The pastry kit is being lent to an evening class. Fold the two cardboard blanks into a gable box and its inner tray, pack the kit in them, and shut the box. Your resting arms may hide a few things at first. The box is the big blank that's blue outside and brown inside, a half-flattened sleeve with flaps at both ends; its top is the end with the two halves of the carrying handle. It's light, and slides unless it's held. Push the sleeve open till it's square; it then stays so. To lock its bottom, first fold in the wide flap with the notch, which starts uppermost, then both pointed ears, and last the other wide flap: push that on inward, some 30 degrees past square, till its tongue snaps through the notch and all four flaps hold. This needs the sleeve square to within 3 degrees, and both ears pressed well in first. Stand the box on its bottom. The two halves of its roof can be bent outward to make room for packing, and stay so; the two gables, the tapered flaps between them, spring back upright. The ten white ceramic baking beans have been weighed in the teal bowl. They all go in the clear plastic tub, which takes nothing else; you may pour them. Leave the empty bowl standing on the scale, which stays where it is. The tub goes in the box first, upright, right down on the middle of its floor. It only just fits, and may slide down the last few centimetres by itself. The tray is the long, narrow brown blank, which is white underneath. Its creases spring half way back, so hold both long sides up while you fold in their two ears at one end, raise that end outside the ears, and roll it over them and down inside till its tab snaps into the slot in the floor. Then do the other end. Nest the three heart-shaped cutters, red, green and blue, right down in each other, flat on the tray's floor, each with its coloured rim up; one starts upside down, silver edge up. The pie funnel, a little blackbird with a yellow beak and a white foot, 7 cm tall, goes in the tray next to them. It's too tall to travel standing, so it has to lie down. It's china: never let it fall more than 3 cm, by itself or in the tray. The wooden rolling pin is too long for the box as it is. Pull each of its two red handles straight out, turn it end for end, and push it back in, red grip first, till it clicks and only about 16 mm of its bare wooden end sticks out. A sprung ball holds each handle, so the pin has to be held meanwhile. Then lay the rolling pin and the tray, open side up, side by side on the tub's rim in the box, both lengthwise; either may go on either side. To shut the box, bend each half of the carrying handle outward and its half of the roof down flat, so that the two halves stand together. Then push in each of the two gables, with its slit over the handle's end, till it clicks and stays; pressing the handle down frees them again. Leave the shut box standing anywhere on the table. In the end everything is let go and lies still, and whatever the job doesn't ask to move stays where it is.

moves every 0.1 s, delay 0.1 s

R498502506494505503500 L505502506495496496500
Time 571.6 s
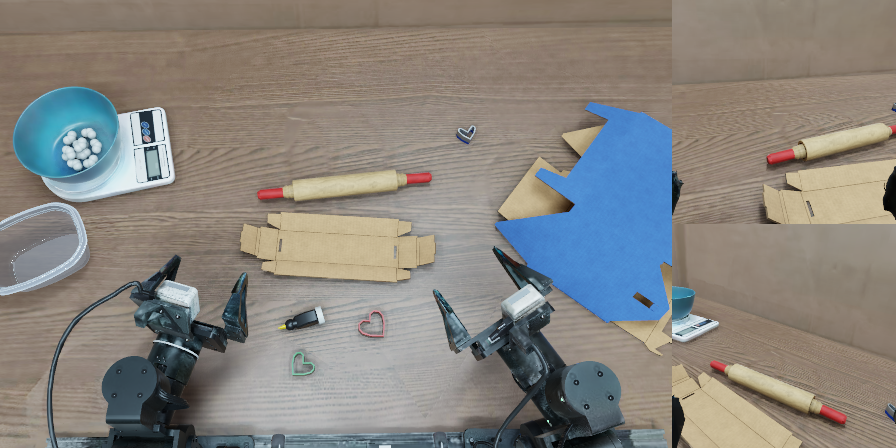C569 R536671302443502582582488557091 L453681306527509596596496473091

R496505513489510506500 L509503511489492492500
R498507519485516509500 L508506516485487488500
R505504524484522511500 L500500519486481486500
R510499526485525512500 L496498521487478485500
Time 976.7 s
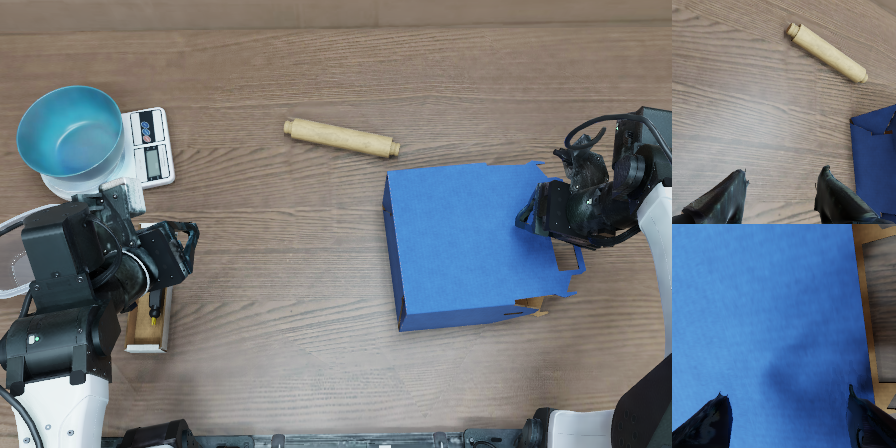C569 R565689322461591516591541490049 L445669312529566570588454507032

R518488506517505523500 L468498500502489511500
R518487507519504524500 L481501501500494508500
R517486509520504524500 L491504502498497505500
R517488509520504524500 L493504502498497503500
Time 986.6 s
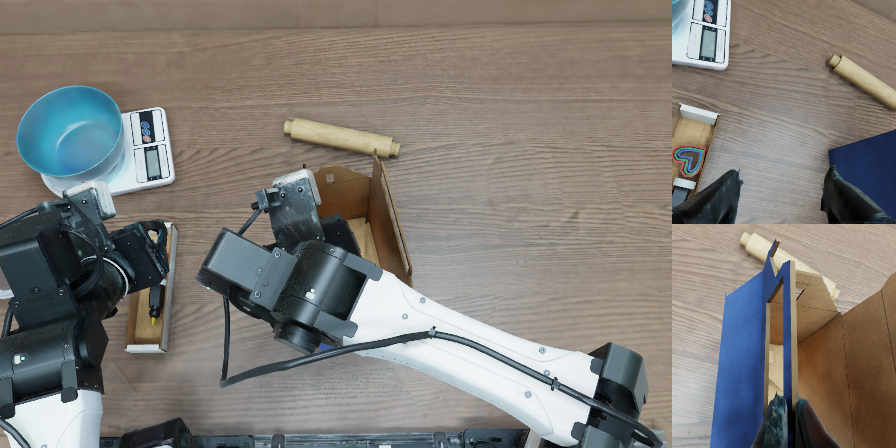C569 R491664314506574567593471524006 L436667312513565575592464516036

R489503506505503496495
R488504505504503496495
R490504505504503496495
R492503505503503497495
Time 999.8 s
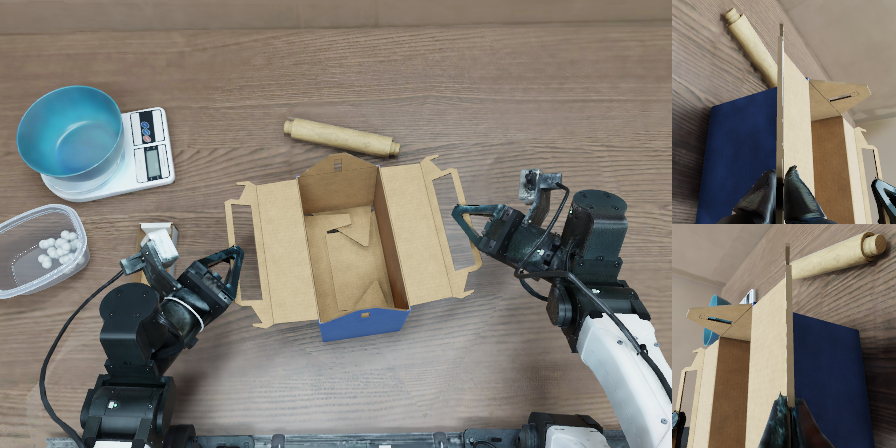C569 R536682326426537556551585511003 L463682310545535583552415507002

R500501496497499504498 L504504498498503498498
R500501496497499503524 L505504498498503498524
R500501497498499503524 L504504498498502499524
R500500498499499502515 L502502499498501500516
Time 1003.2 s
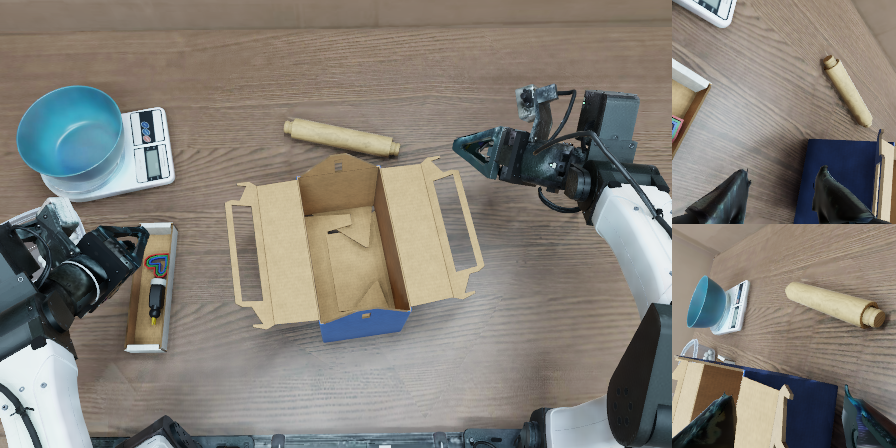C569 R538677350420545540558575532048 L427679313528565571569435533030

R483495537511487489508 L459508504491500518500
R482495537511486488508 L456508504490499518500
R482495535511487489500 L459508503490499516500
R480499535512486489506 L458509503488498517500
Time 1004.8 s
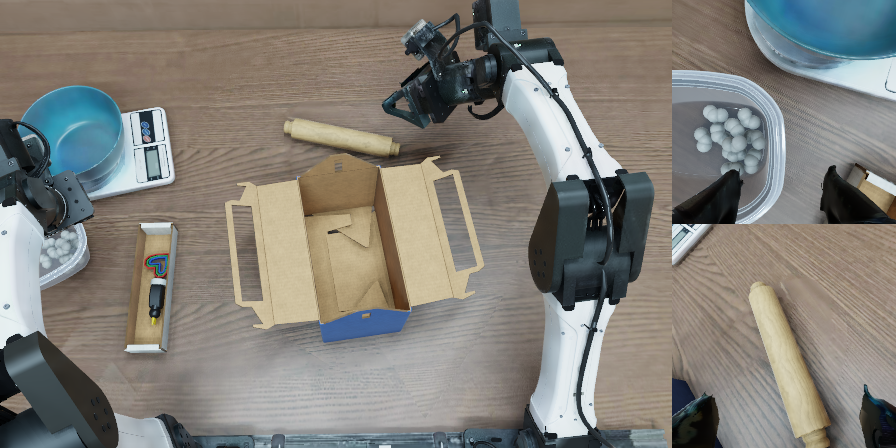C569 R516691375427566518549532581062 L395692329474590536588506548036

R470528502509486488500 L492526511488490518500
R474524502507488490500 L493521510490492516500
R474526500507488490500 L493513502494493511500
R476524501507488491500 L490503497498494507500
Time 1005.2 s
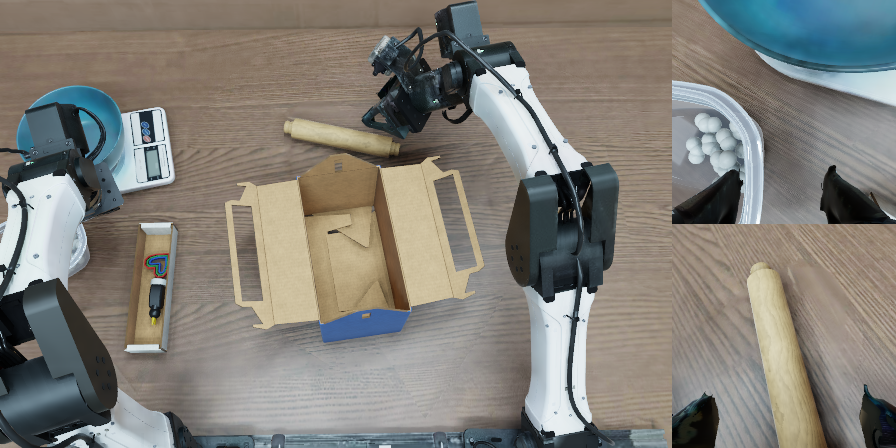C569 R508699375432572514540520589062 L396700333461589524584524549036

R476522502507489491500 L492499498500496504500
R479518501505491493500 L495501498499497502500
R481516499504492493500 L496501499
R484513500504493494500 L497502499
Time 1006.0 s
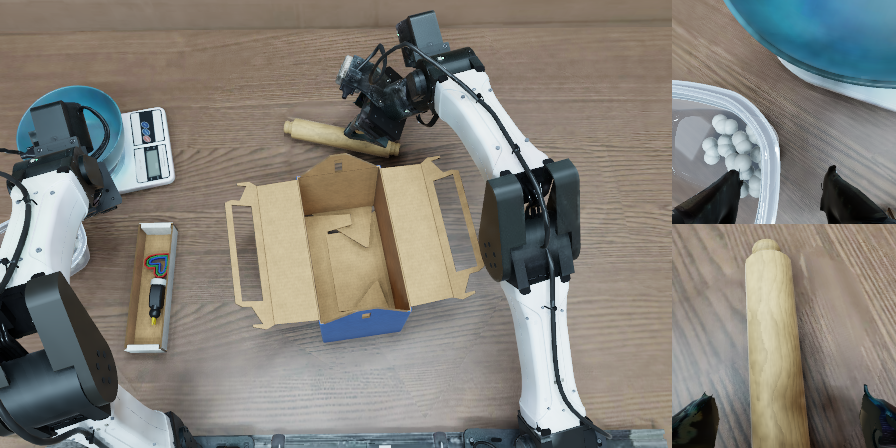C569 R501708376440579512527506596062 L393700333455587522580528553036

R486511499501495496500
R486510499502495496500 L500501498
R488508498501497497500 L500501498
R490506498
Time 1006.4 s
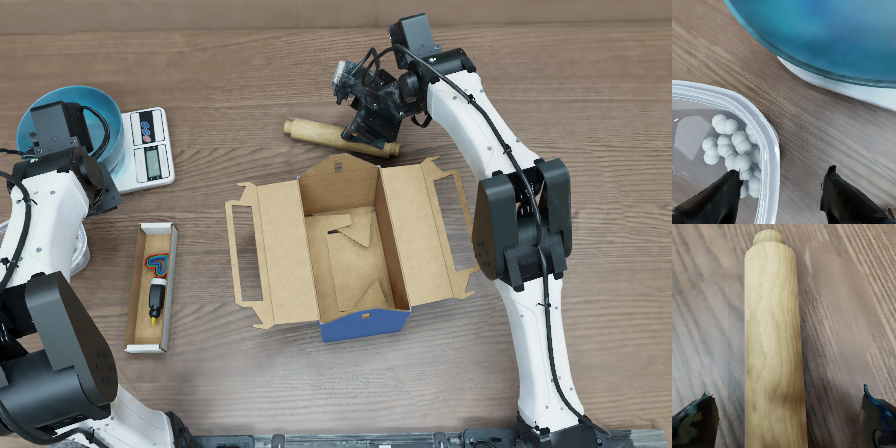C569 R500711376442581512524503597062 L393700333455587522580528553036

R491504498
R491504498
R491504498
R491504498
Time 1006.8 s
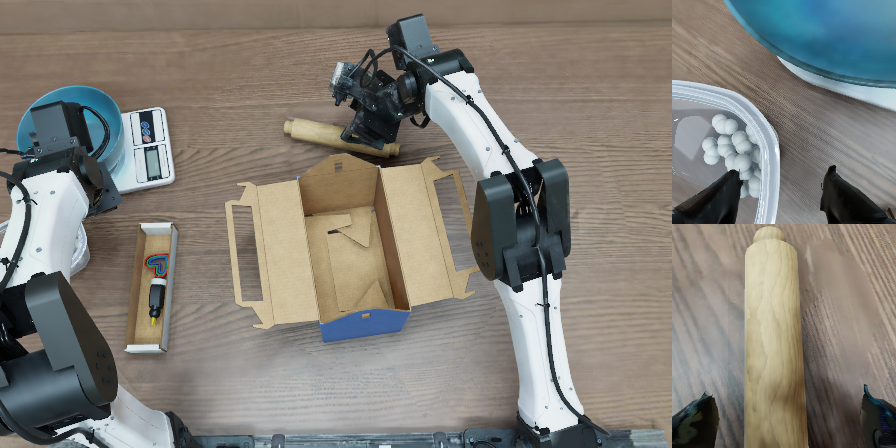C569 R499711376443581512524502597062 L393700333455587522580528553036

R492503499
R495502499
hold
hold
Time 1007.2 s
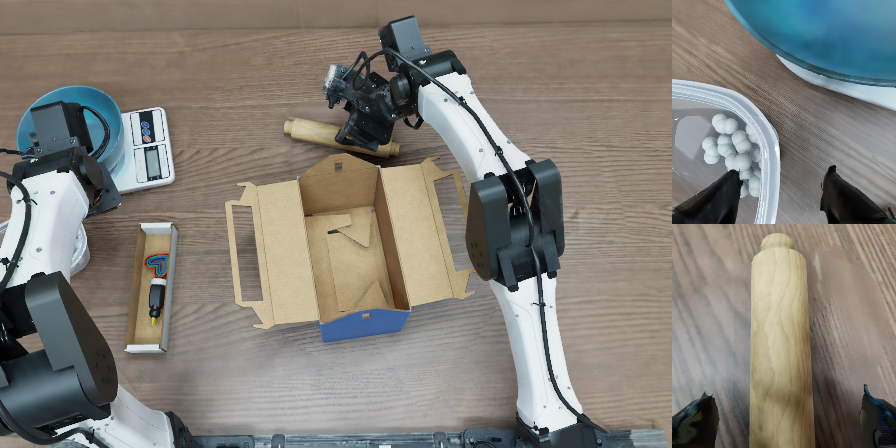C569 R497712376443581511522502597062 L393700333455587521580528553036

hold
hold
hold
R494512497499499499500 L495513492499498500500
R488522494498498497500 L489524485497496499500
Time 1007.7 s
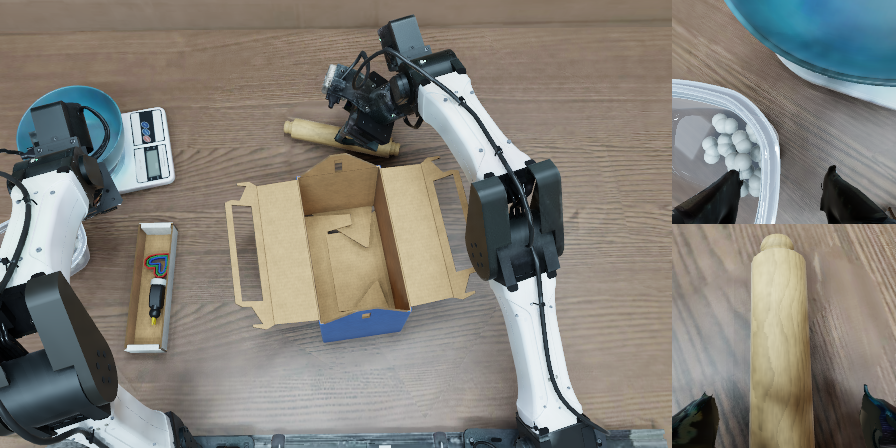C569 R497712376443582511522502597062 L393700333455587521580528553036

R487522494498498497500 L489523485497496499500
R492521497499499497500 L490521490498497499500
R498517501500500497500 L493521495
R503513506502501497500 L494519499501500501500
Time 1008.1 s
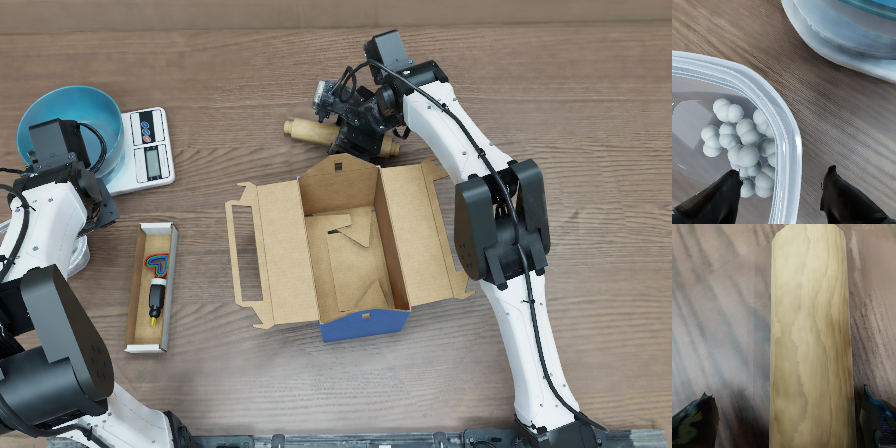C569 R494720373446584506520505598062 L391707329455588518578529555036

R504513507502502497500 L496516501502501501500
R503507506502501498500 L498509502
R502503504 L498505501
R501500504 L498504500
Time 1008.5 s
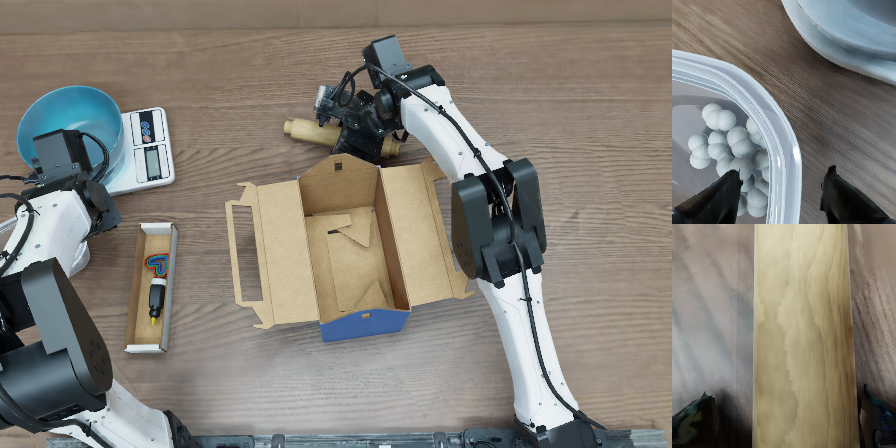C569 R495724374449585507521504598062 L390711329454587519578529556036

R501499503 L498504500
R500499503 L499504500
R500499503 L499503500
R500499503 L499503500
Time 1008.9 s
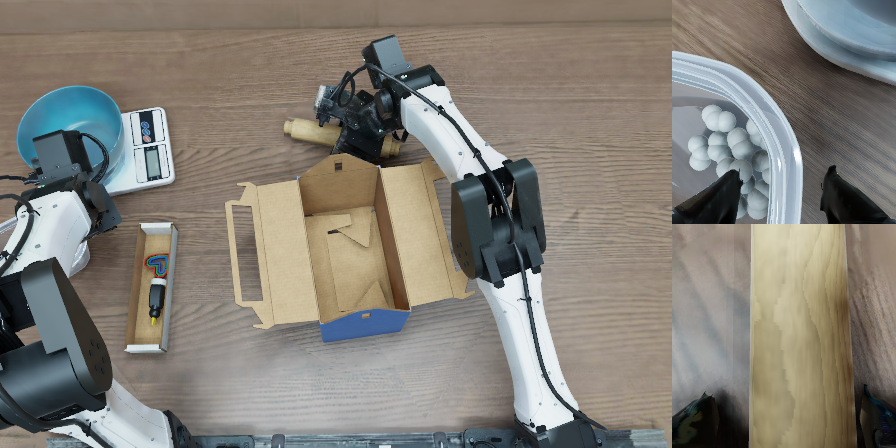C569 R495724374449586507521504598062 L389711329454587520578529556036

R500499502 L499502500
hold
hold
R501501500500500500463 L500500501500500500464
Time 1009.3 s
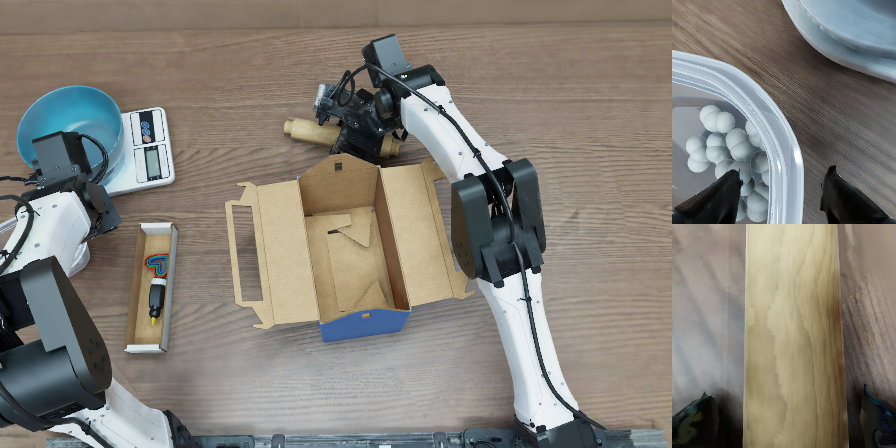C569 R495724375449585508521503598062 L389712329454587520578529555036

R501500500500500500463 L500500501500500500464
R501501500500500500483 L500500501500500500488
R501500499500500500490 L500499500500500500495
R501501499500500500489 L500498500500500500495
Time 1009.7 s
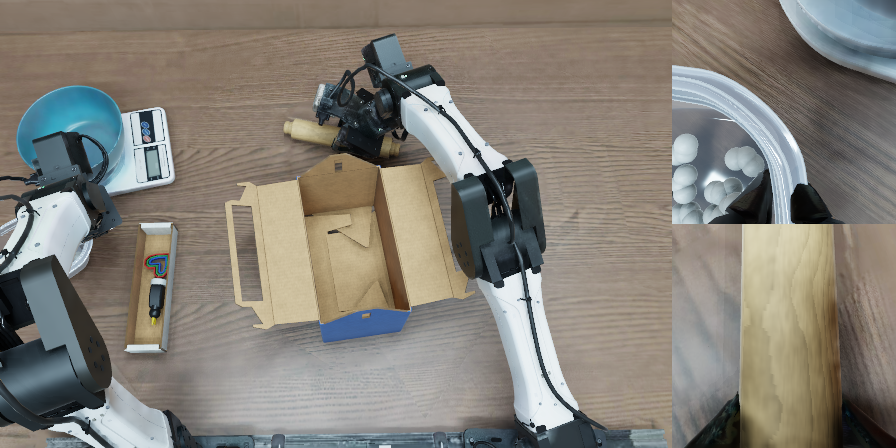C569 R495724375449585509521503598036 L389712329455587520579528555006

R501501499500500500489 L500498500500500500495
R510485497 L499480501502500501495
R518470496499501500490 L498461502503500501495
R528454497500502500490 L506444503505504502495
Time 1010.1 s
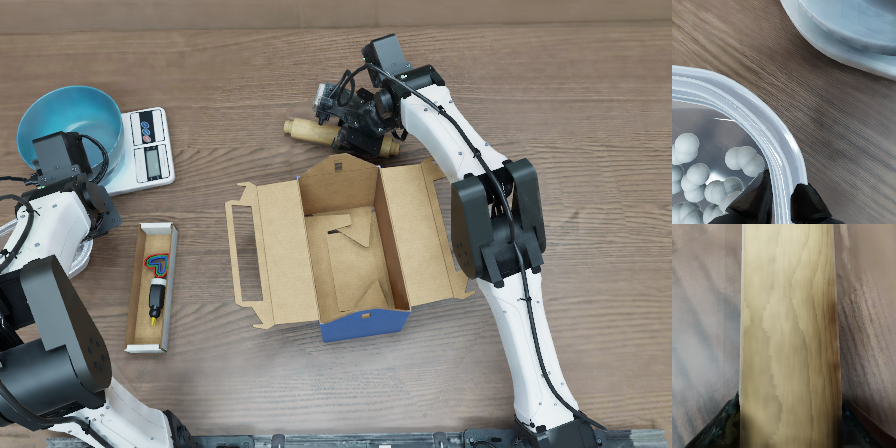C569 R495724375449586509521503598036 L390712327456588517579529554006

R537439503503504501490 L511428509509508504495
R544426511507507502490 L523422508510515504494
R531434511508505503490 L519442509509514504495
R533433510509505503490 L527447507507518503495
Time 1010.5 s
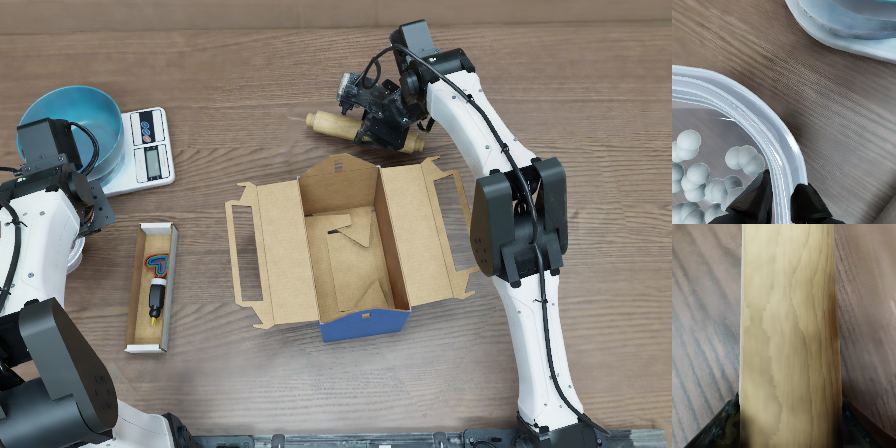C569 R507715375451587508527506596036 L394697325457588521583528549006

R538440505506505502490 L533446501504521502495
R545438503504507502490 L541436500505525502494
R549431500505510502490 L542427503509527503495
R532436503509507503490 L528444506509519503495
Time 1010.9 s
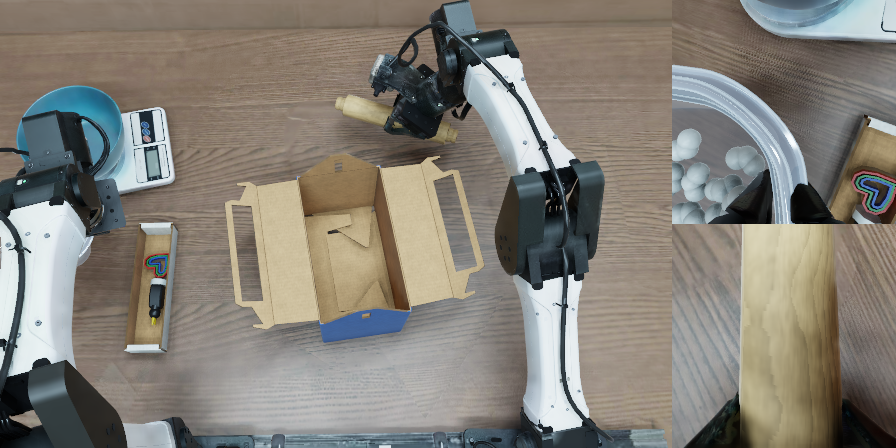C569 R520706375453588509534509593036 L405685323464589528591528530006

R528433496509508502490 L529448503507519502495
R527436480506513502490 L535450498504521502494
R529437467503518501490 L545441496506526502494
R529438466503520501490 L544445497509525501494
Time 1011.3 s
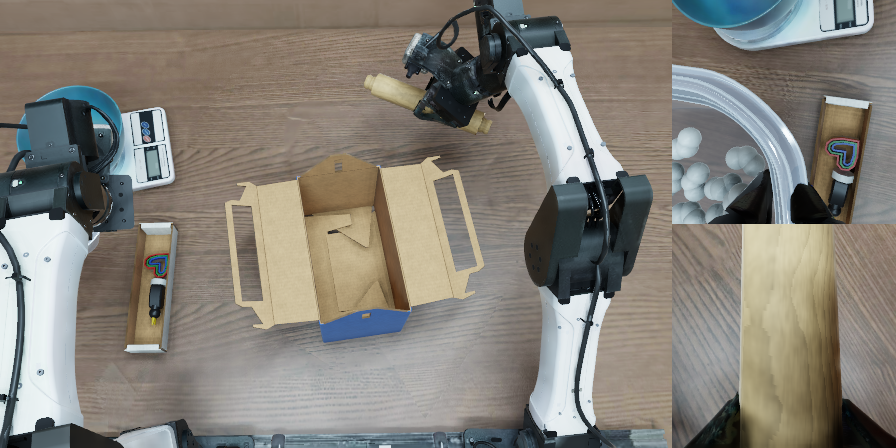C569 R529692372453587517543505590036 L415673322471589535596527511006

R525440469505520501490 L541456495508523501495
R521449471504519501490 L538469493505521501494
R518455470502519501490 L540478492503521500494
R518457470502520501490 L542482490504521500495
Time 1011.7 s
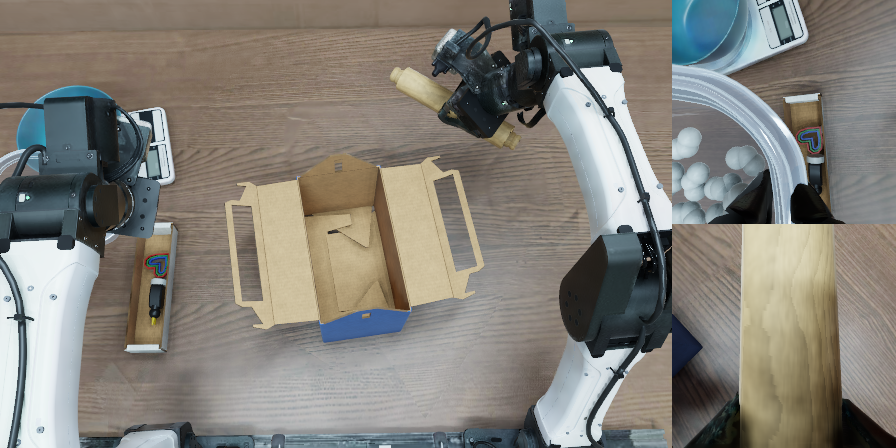C569 R536678362458587527558503582036 L428664321480588542596527489006

R517459472502519501490 L539483490504519500494
R513467480502514501490 L540485488505519500494
R510478488502509501490 L542488487504520500494
R508489492501506501490 L538491488503518499494
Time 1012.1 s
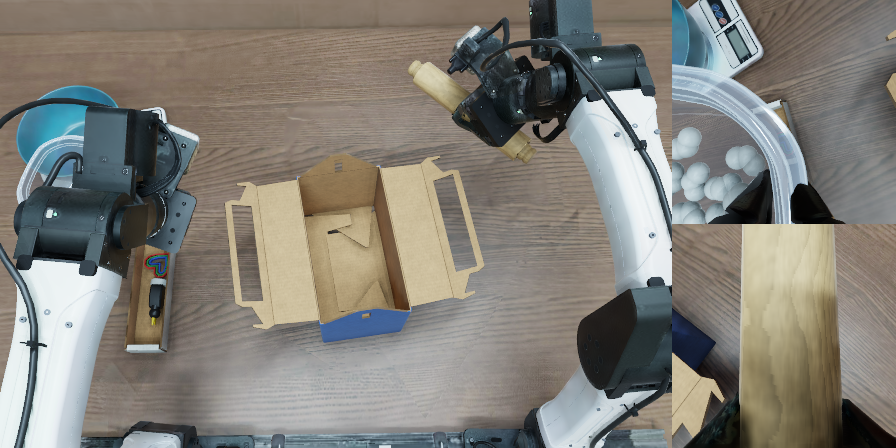C569 R539669356462586534568502573036 L441661319489588546591527470006

R507491493500504500490 L539493488502518499495
R506488495502504500490 L540495487501519500494
R505486495502503501490 L538495487502518500494
R504486496503503501490 L538494487502518499494
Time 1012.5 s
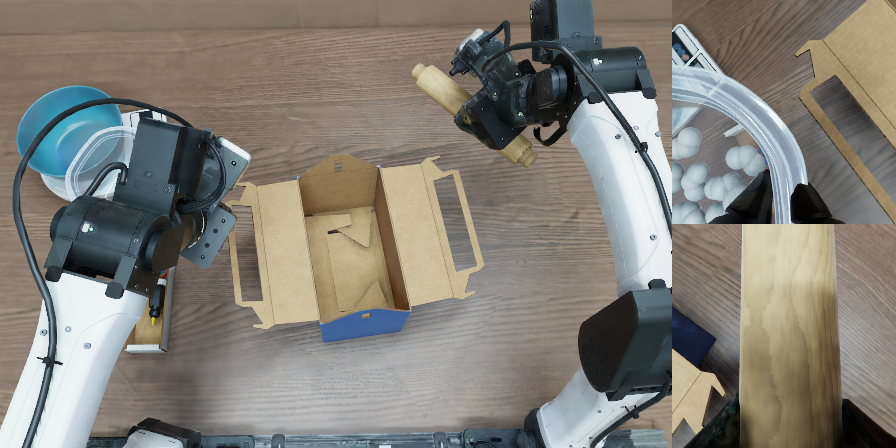C569 R540670355463587533570503571036 L454661317499588548583527452006

R503489497 L540493488502519499494
R500495497 L538493489502518499494
R500502499 L539492489502518499494
R500504500 L542492489503519499494
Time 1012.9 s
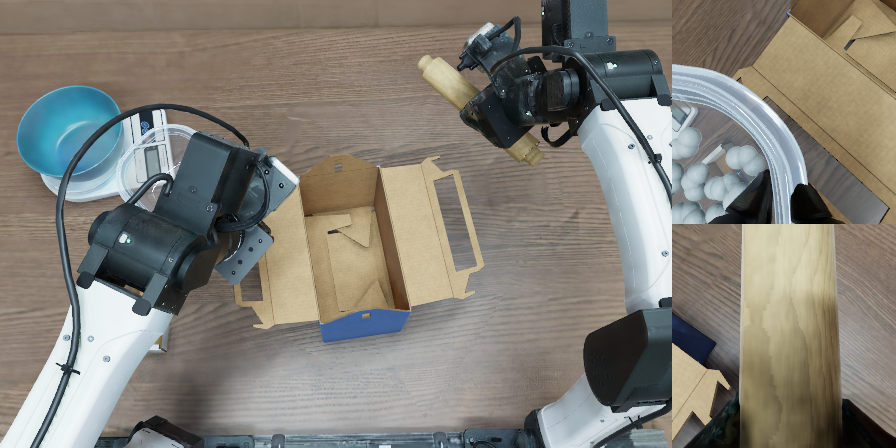C569 R541666355463585537572502569036 L467661313508588546573527437006

R500503500 L540491490503518498494
R500502501 L541489491503518498494
L543488491504519497494
L541487493504518497494
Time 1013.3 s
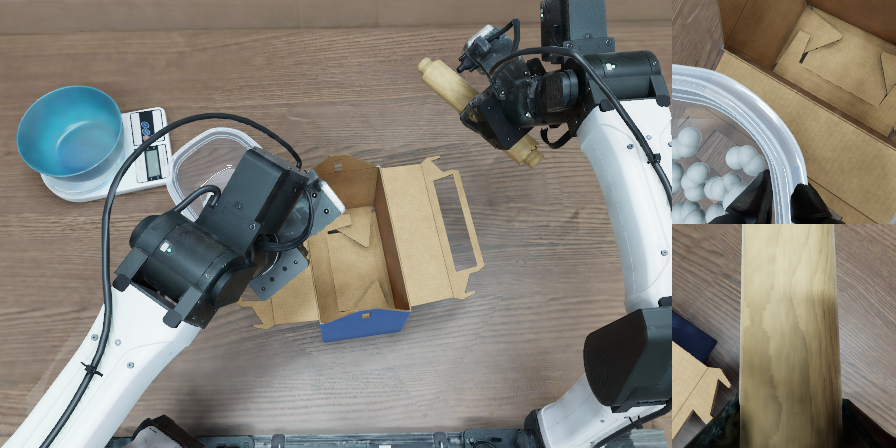C569 R541666354463585536572502569036 L479662310516589543559526424006

L541487492504518497494
L541486492504518497494
L539487492504517496494
L530487494503513496494
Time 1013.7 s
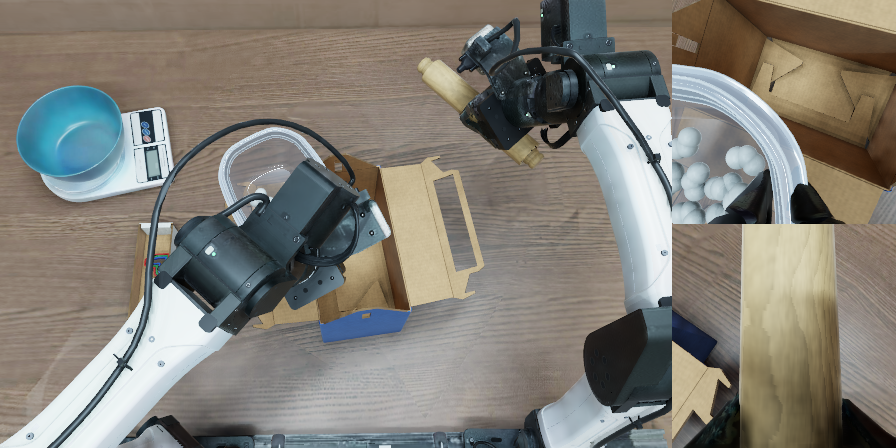C569 R541666354463585536572502569036 L492662307523589539544527414006

L525486495503511496494
L523486495503511496494
L522486495503510496494
L520486496503509496494
